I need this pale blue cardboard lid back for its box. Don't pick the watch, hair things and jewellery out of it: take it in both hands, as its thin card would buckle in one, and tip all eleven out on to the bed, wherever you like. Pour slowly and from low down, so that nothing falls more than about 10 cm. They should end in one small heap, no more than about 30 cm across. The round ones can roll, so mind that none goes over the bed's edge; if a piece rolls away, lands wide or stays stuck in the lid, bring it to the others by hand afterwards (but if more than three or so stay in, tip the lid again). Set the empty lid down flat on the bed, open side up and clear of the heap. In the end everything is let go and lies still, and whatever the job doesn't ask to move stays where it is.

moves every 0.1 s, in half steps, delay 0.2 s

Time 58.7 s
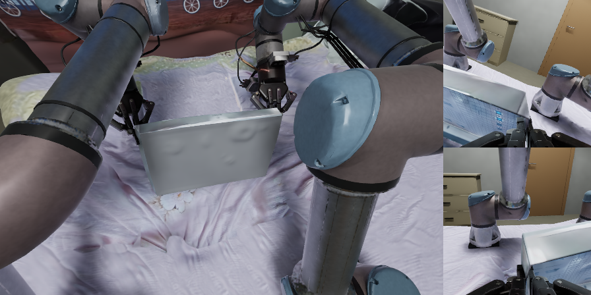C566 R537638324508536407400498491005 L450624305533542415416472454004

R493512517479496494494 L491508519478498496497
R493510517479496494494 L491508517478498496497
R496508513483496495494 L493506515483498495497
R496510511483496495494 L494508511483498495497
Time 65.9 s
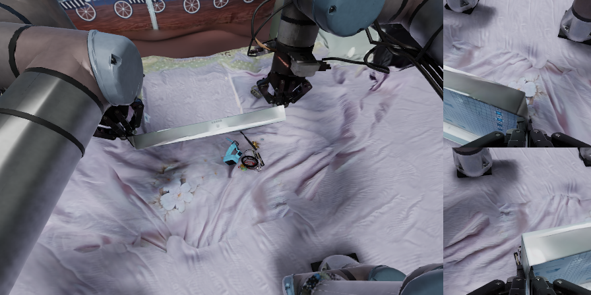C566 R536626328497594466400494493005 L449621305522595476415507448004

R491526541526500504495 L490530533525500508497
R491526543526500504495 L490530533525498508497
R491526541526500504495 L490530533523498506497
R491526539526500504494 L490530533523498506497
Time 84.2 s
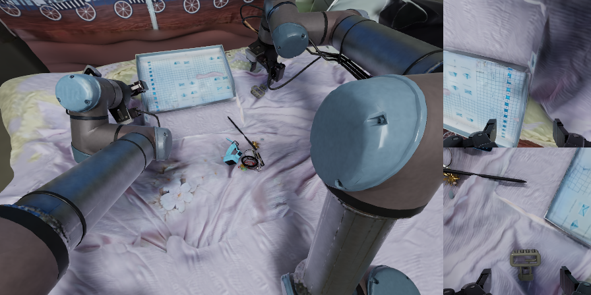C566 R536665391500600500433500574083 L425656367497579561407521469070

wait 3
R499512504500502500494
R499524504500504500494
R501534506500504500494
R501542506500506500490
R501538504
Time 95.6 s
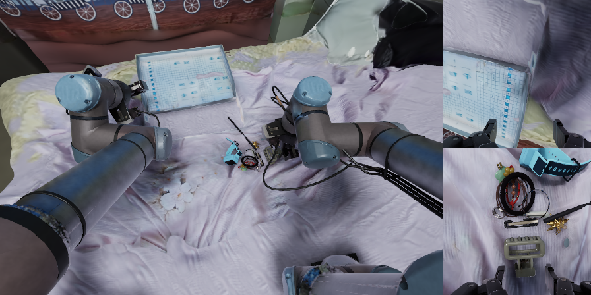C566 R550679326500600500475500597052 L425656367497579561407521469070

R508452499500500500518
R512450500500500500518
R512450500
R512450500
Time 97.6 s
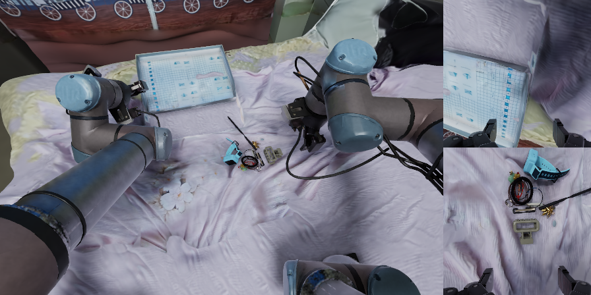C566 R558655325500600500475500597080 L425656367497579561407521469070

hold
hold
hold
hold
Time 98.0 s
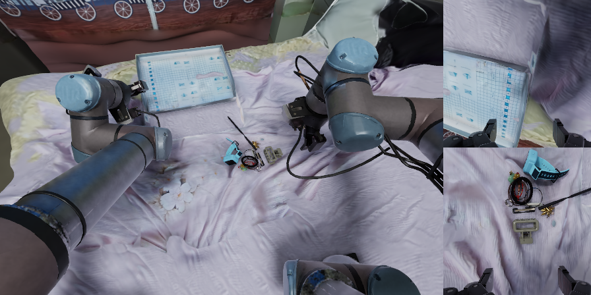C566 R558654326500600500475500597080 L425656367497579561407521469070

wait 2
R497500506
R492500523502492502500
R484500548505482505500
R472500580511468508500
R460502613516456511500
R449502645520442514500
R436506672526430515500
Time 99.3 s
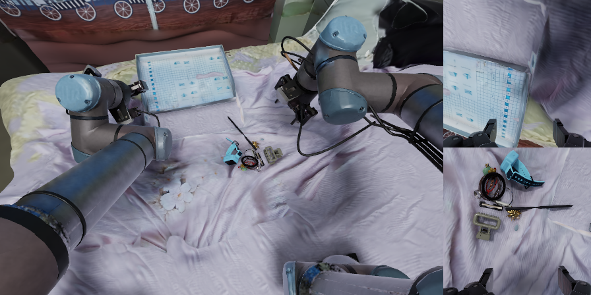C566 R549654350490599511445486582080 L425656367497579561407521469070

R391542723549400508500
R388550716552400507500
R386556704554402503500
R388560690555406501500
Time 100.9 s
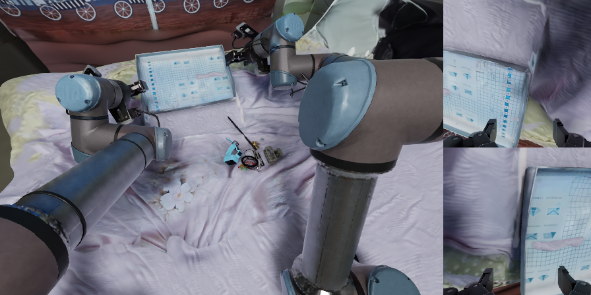C566 R512673417455581538412467466080 L425656367497579561407521469070

R498504500
R498504500
hold
L497502516498502500500
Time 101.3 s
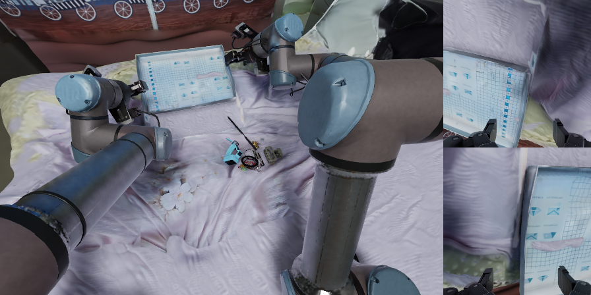C566 R512673417455581538412467466080 L425656367497579561407521469070

L491510555494508497500
L480522606491514494500
L464534652489522492500
L451544678488526488500
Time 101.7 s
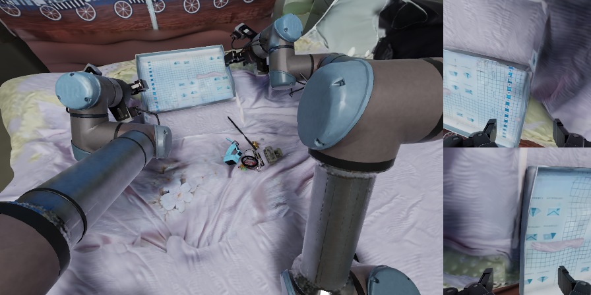C566 R511673417455581538412467466080 L425656368498579561407521469070

L444548675490526486500
L447542643492522488500
L459532596495516491500
L474520556497510495500
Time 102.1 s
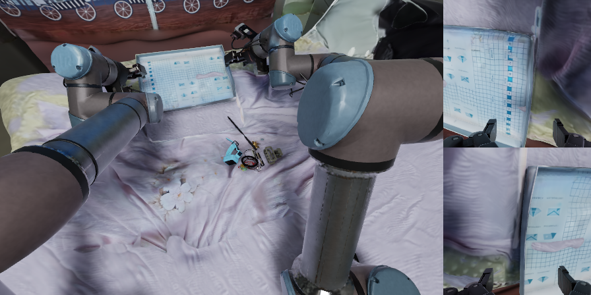C566 R511673417455581538412467466080 L421660388508582557406524478070

L485512530498506498500
L491508515
L495504507
L495504503
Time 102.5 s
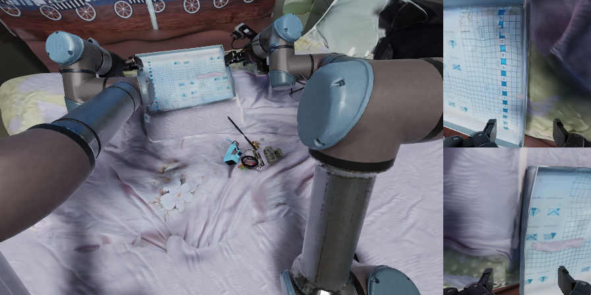C566 R511673417455581538412467466080 L417663397513583555405526482070

hold
hold
hold
hold
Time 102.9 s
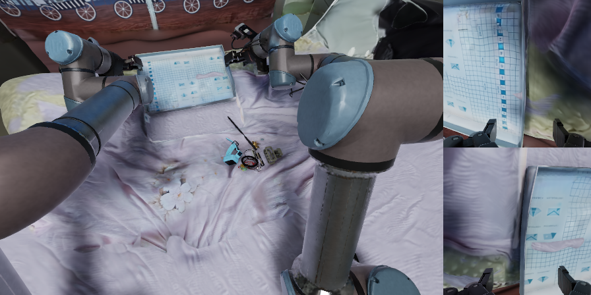C566 R511673417455581538412467466080 L416664398513583555405526483070

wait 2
R491506503503502492460 L503506505500498500460
R483514505507504485460 L505514509500498500460
R481514505507504483460 L505516509500498500460
R478524508505504485490 L506524515
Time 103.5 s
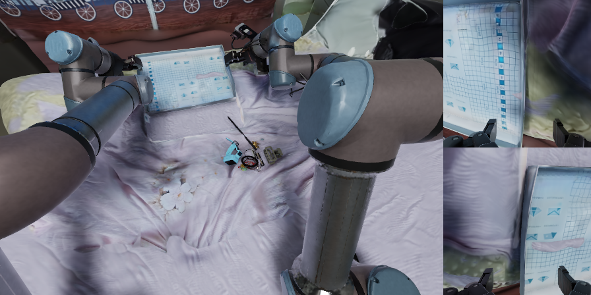C566 R511673418456581539412468466080 L416664398513583555405526483070

R480532513502502490460 L507528519500500500466
R484528511501502494473 L505526519500500500481
R483532515500500498484 L506528521500500500494
R483536515500500498484 L508532524500500500494
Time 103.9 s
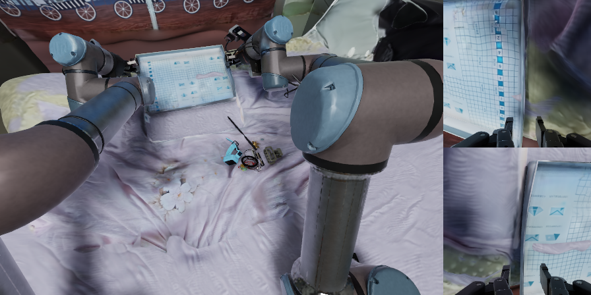C566 R509676418462583541409475466040 L416667400513583555405526482030

R485530514500500500495 L507526519
R485532514 L506528521
R483532515 L506528521
R485532514 L507526519
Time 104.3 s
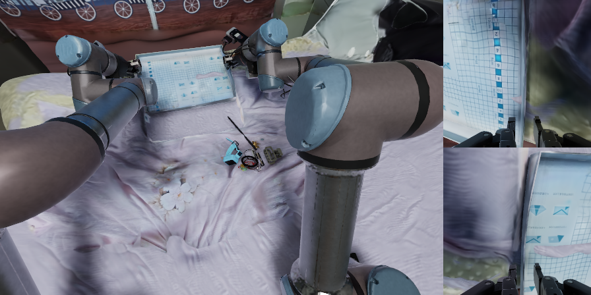C566 R507679420462583541409475466024 L417670402513583554405526482024

R485530514 L507524519
R488524510 L506520515
R490520509 L504514513
R493514505 L505510509
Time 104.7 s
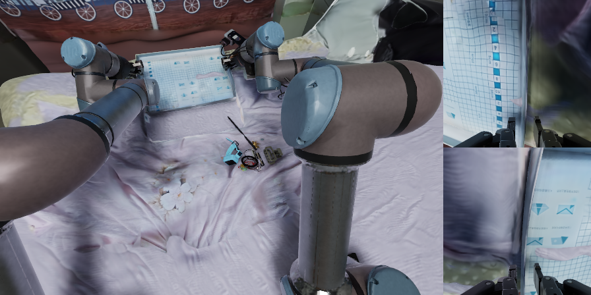C566 R506682422462583541409475466023 L417673404513583554405526482024

R495510503 L503506505
R498506502500500500476 L503502505500500500476
R498506502500500500476 L502502502500500500476
R498504500500500500476 L502500502500500500476
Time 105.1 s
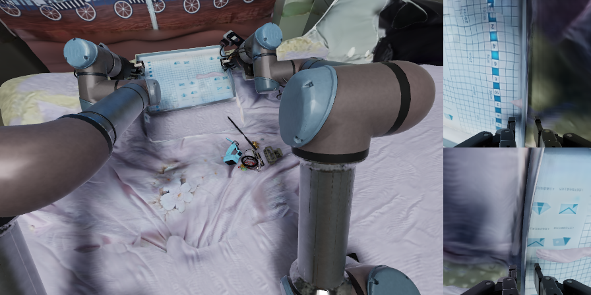C566 R505684423462583541409475466023 L418675405513583554405526482024

R498504500
R498502500500500500490 L502500500500500500488
hold
hold
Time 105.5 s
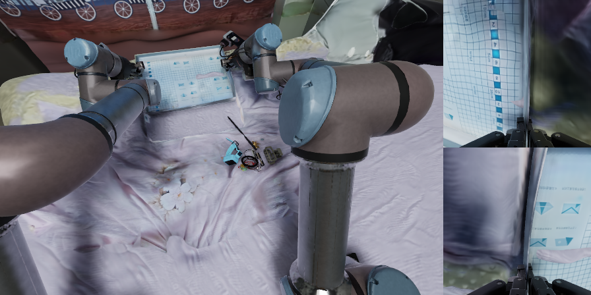C566 R505684423462583542409475467003 L418675405513583555405526482004

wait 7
R498496498 L502494500
R498490498 L502488500
R505478497496500497496 L508482501498500498497
R511468496492500497496 L512476502494502497497
R515458496491500494496 L518470503493502495497
R517458497493500495496 L518470503493502495497
R514462498493500495496 L518474503493502495497
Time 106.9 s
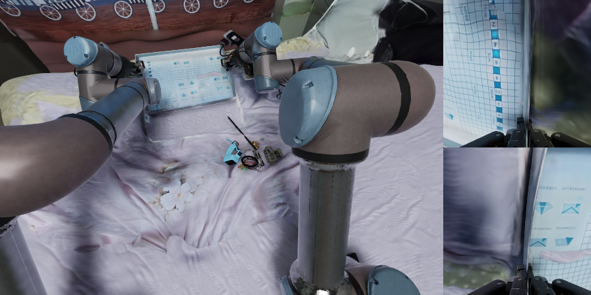C566 R506683423463584540409476467003 L418674405513583553405527482003

R513468498495500495496 L516478501495502495497
R510472500 L514482500497500495497
R510476500 L512484500
R508478499496500497496 L512486502497500495497
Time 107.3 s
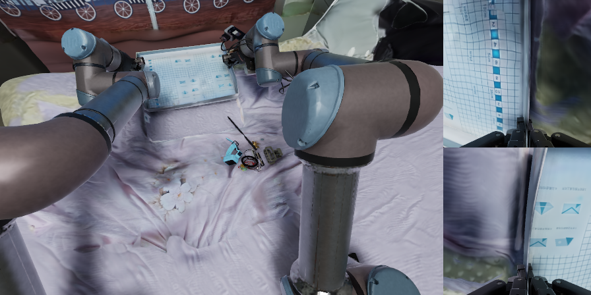C566 R507679422465586538408477468003 L420672406515585551406528481003

R506480499 L510488502
R506482499 L510488502
R506482499 L508488501
R504484499498500500496 L508488501498502498497
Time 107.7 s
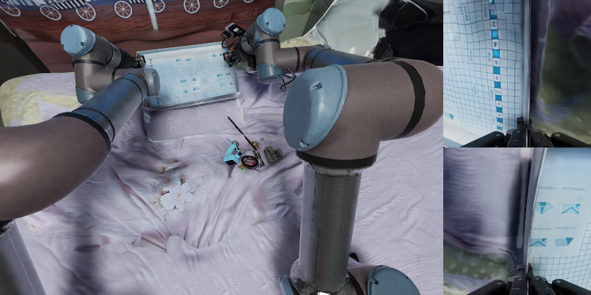C566 R509678422466587536408477469003 L421671406516585550406529481003

R504484499 L508488501
R504484499 L508490501
R504484499498500498496 L508490501
R504484501 L508490501498502498497
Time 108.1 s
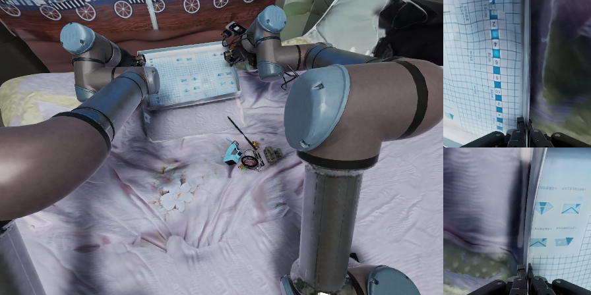C566 R509677422467587535408477469003 L421670406517586549406529480003

R504484501 L508490501
R504484501 L506490501
R502484498498500500496 L506490501
R502484498 L506490501498500498497
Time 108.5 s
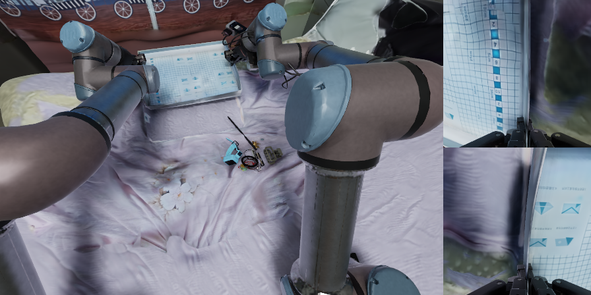C566 R510676422467588535407478469003 L422669406518586548407530481003

R502484498 L506490501
R502486500 L506490501
R502488500 L506492501
R500490500 L504492501
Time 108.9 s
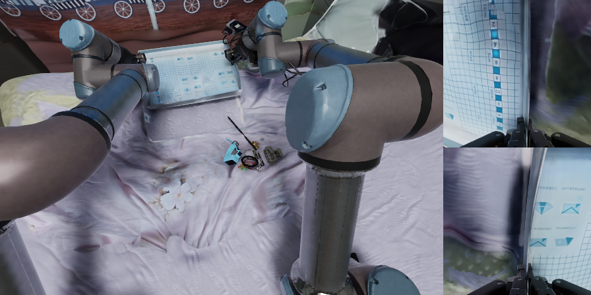C566 R510675422468588534407478470003 L422669406518586547407530480003

R500490500 L504492501
R500490500 L504494501
R500490500 L504494501
R500492500 L502494500
R498492500 L502494500
R498492500 L502494500
R498492500 L502494500
R498492500 L502494500
R498492500 L502494500
R498492500 L502494500
R510492500500500500496 L513496504500502500497
R523494498498502500496 L523496508498504500497
R535494496498504498496 L534498514498506500497
R543496495498506498496 L542502517498508498497
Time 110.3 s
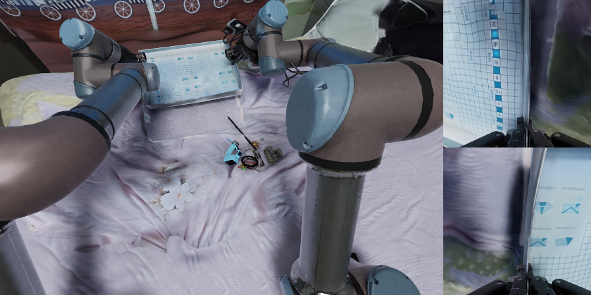C566 R511675422468588534407478470003 L423669406518586547407530480003

R548498494498506498496 L544506518498508498497
R548498494498508498496 L546506518498510498497
R550498494498508500496 L548506518498508498497
R539496495498506500496 L538504515498508498497
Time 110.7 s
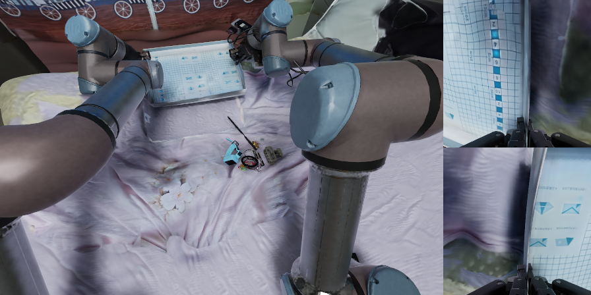C566 R515675422469589534406478472003 L427669408520587546407531482003

R539496495498506500496 L538504515498508498497
R539496495498506500496 L538506515498508500497
R543498495498506500496 L542506517498508500497
R546498494498506500496 L546506518498508500497
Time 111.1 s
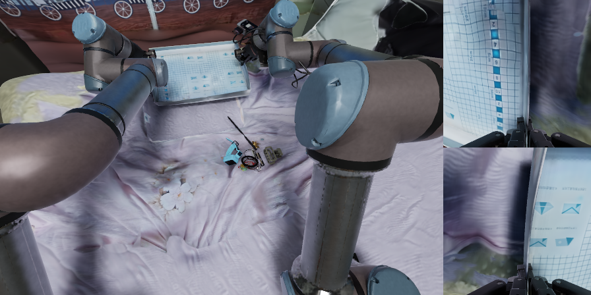C566 R521675421471589534406479475003 L432669410522587545406531485003

R548498494498508498496 L548508518498508498497
R548498494498508498496 L548508518498508498497
R548496494498508498496 L548508518498508498497
R539496495500506500496 L538504515498506498497
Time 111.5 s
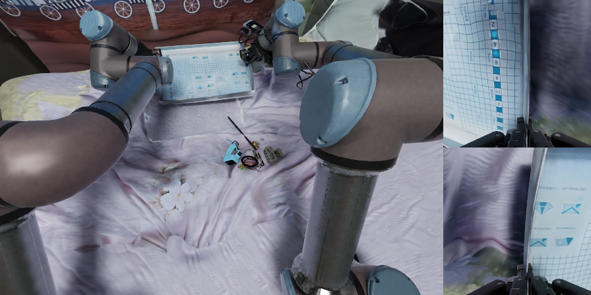C566 R526675421472590534405479478003 L437670412523587543406532488003

R539496495500506500496 L538504515498506500497
R539496495500506500496 L540504515498506500497
R541498495498506500496 L542506517498508500497
R543498495498506500496 L544506518498508500497
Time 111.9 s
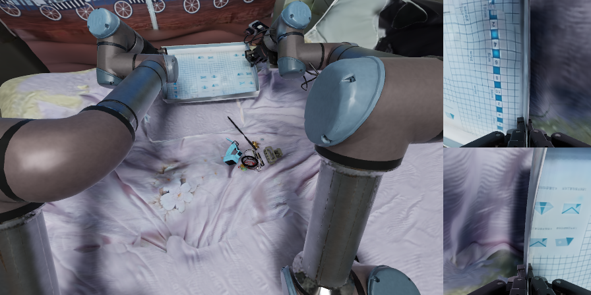C566 R531676420474590534404479481003 L442671414525587542406532490003

R545498496498506500496 L546508518498508498497
R548498494498508500496 L548508518498508498497
R548498494498508500496 L548508518498508498497
R538496494498506500496 L538506515498506498497
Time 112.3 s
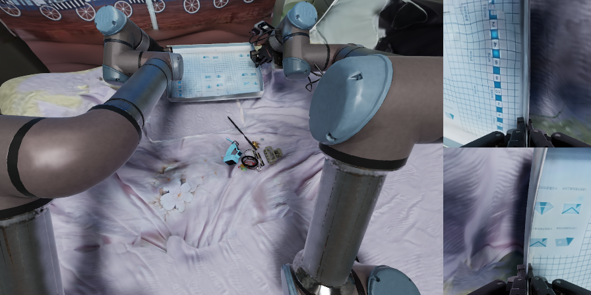C566 R536676420475591534404480483003 L447672416527588540406532492003

R538496494 L538504513498506500497
R539496495500504498496 L541504511498506500497
R544498493498504498496 L545504512498506500497
R546498494498506498496 L547506512498506500497
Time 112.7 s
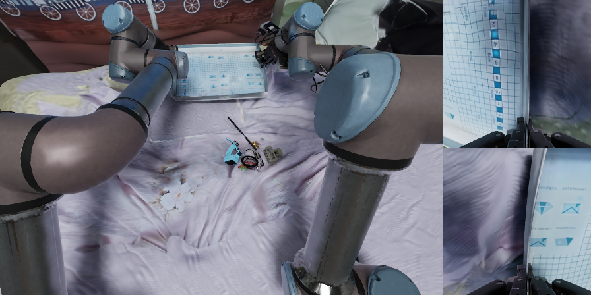C566 R541676419476591534403480486003 L452672418528588539406533494003

R548498494 L549506512498506500497
R548498494 L549506510498506498497
R548498494500506500496 L551506511498506498497
R538498494 L541506509
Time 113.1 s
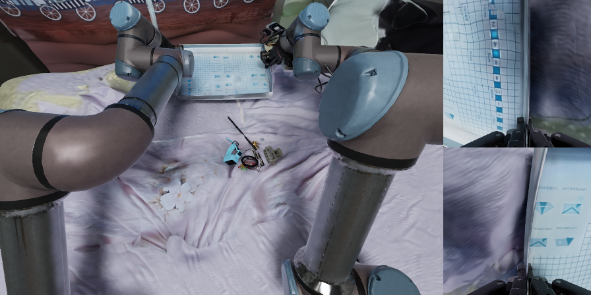C566 R546677419478591534403480489003 L457673420529588538406533496003

R538498494 L541504509
R539498495500504500496 L541504509500504500497
R541498495 L545506510500506500497
R544498493498504500496 L547506510
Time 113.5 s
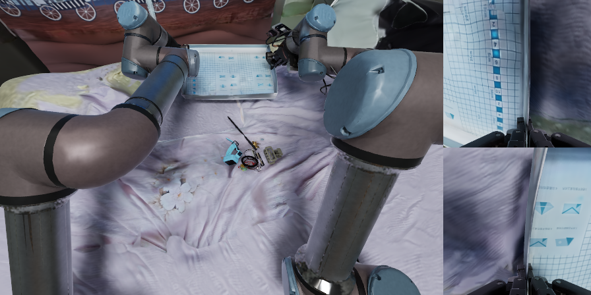C566 R552677418479592534402481491003 L462674421530588537406533498003

R546498494 L549506510498506500497
R546498494498506500496 L549506510
R546498494 L549506510498506500497
R538498494 L539504507
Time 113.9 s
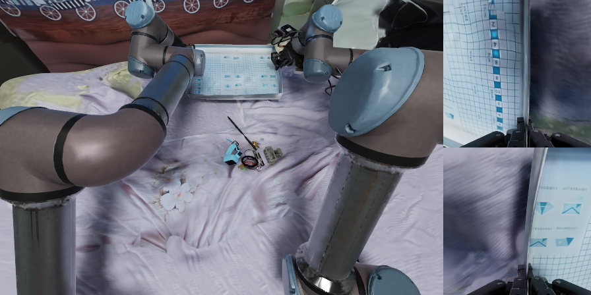C566 R557677418479592534402481492003 L467674422531588536406533500003

R538498494 L541506507
R539498495500504500496 L541506507498504498497
R542500493 L545508508
R544500493498504500496 L547508508498506498497
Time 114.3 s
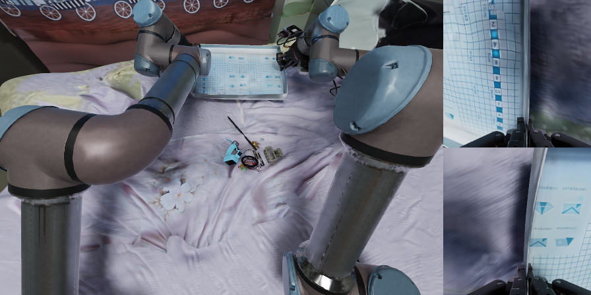C566 R562678417480592534402481494003 L472675423532588535406533501003

R546500494 L549508508
R546500494498504500496 L549508510
R546500494 L549508510498506500497
R538500494 L539506509
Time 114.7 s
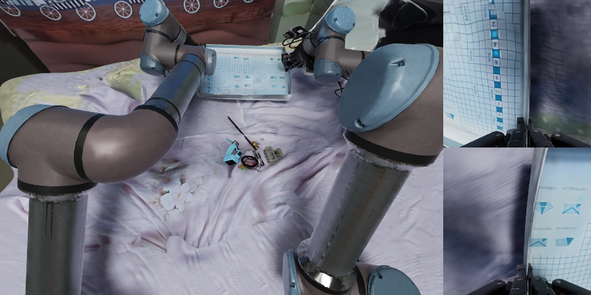C566 R567678417481592534402481496003 L478676424533588534406534503003

R533504496500504500496 L537508506
R531506497 L534512506
R531508499 L532514503
R528510501 L532516503
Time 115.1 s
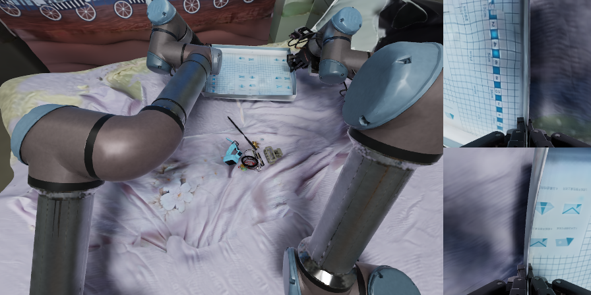C566 R571679416482592533402482497003 L482677425534588533406534504003

R526512500 L530516503
R524512500 L528516505
R522512500 L526514504
R520510499 L522512504
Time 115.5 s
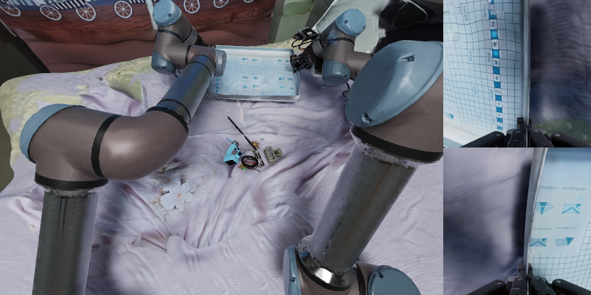C566 R575680416482592534402482499003 L486678426534588532406534504003

R518510499 L520512503500502500497
R516510499 L518510503
R514508498 L516510503
R513508498500502500496 L516508503
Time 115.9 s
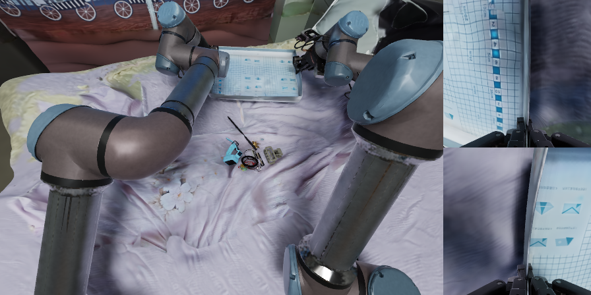C566 R578681417482592534402482499003 L489680427534588532406534505003

R513508498 L514508500
R513508496 L514510500
R500500500500500500496 L500500500
R500500500 L500500500
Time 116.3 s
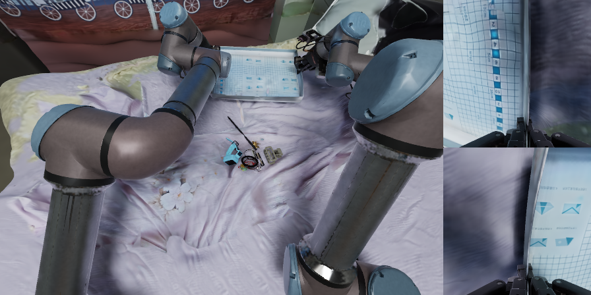C566 R579682417482592534402482499003 L490680427534588532406534505004

hold
hold
hold
hold
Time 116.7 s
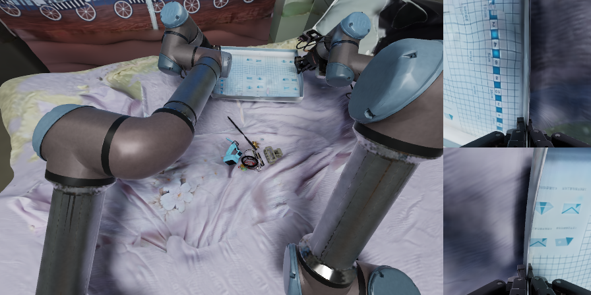C566 R580682417483592535402482499003 L491680427534588532406534505004

hold
R498500500500500500520 L498502500500500500521
R498500500500500500520 L498502500500500500521
R498500498500500500520 L498502500500500500521
R498500498500500500520 L498502500500500500521
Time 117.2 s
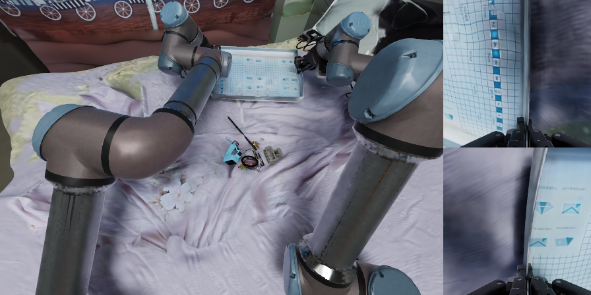C566 R580682417483592535402482499003 L491680427534588532406534505003

R502498498500500500509 L498500500500500500511
hold
hold
hold
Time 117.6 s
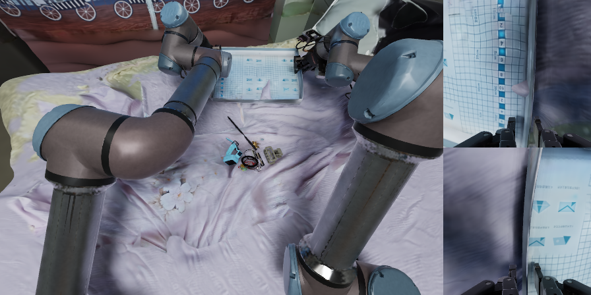C566 R580682417483592535402482499023 L491681427534588532406534505024

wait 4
R500488500 L496488499
R502478498 L492476499
R504466499 L488464498
R507458497 L486456498
R509454497 L484452497
R509450497 L484452497
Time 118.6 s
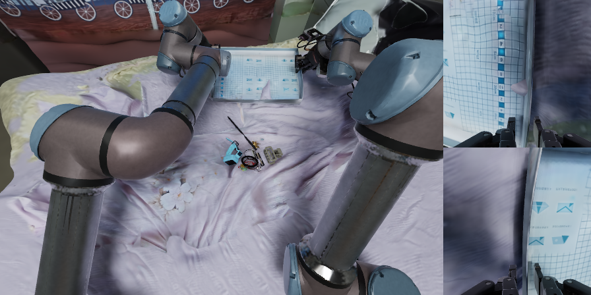C566 R580680416482592534402482499023 L490679427534588532406534505024

R508462499 L488462498
R509462497500500500516 L491462494500500500516
R509462493500500500516 L491460490502500500516
R512460492500500500516 L492456486502500500516
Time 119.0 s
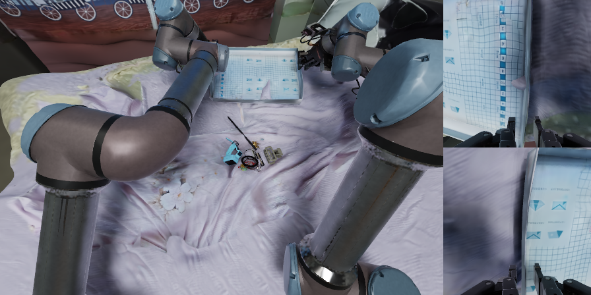C566 R581675416482592534402482499023 L488674427534589532406534505024

R514456488500500500516 L493454483500500500516
R512460490 L495458483500500500505
R512460488500500500540 L495456483500500500540
R513460486500500500540 L495456481500500500540
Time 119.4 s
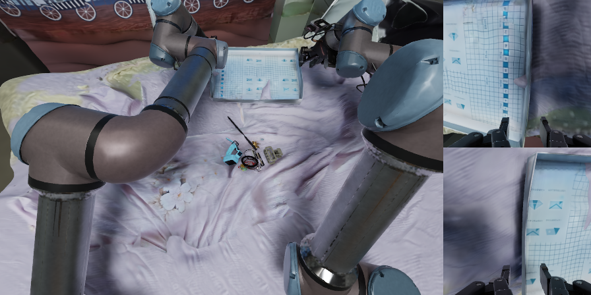C566 R582670415482592534402482499039 L487669425534588532406534505040

R513458486500500500540 L493454481500500500540
R515456486500500500540 L493454481500500500540
R513460486500500500526 L493458483500500500528
R510472490500500500512 L496468487500500500513
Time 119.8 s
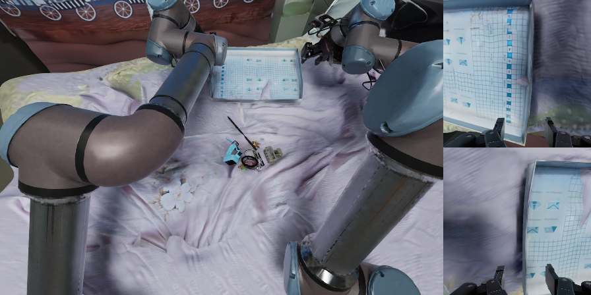C566 R584665414482592534402482499053 L486665423534588532406534505052

R505482493 L497478491
R503490496 L499486494
R502496498 L501492496
L500496498
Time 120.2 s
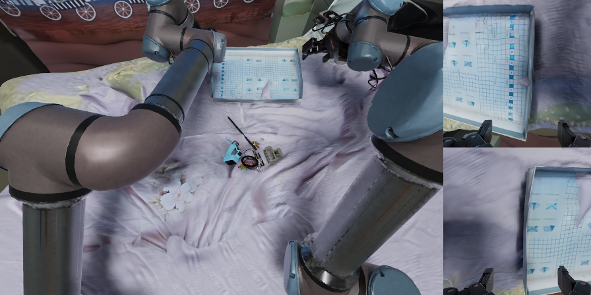C566 R585661412482592534402482499079 L486660421534588532406534505080

hold
hold
hold
hold
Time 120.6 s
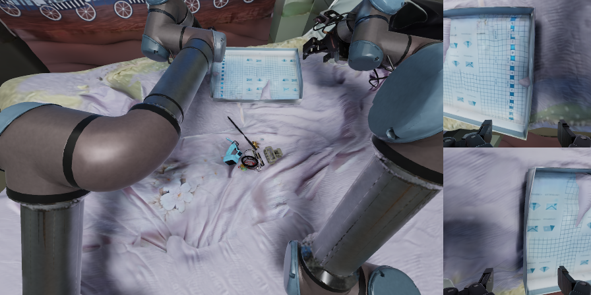C566 R585660412482592534402482499079 L485660421534588532406534505080

hold
hold
hold
hold
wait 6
